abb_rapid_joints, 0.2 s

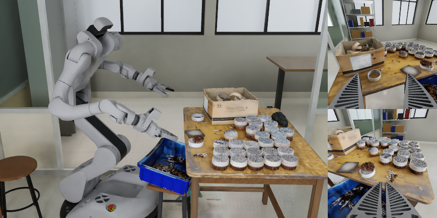R joints -67 -38 14 -121 23 -43 40, 534 -222 103, 66 54 -53, 62 -78 -3, 8. L joints 128 -4 -9 -164 -5 17 -5, 336 269 183, 93 2 -38, 2 -100 -1, 119. Camera 1021 -1732 843, -32 88 -34, 94 34 0
T_ROB_R: MoveAbsJ [-66.6,-38.0,13.8,-120.6,23.0,-43.2,39.5], vmax, fine, tool0;
T_ROB_R: g_MoveTo 7.8;
T_ROB_L: MoveAbsJ [128.3,-3.8,-9.1,-163.5,-5.2,17.5,-5.3], vmax, fine, tool0;
T_ROB_L: g_MoveTo 119.1;

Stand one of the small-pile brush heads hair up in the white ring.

T_ROB_R: MoveAbsJ [-44.4,-49.7,-3.5,-114.7,20.1,-57.0,43.7], vmax, fine, tool0;
T_ROB_R: g_MoveTo 9.3;
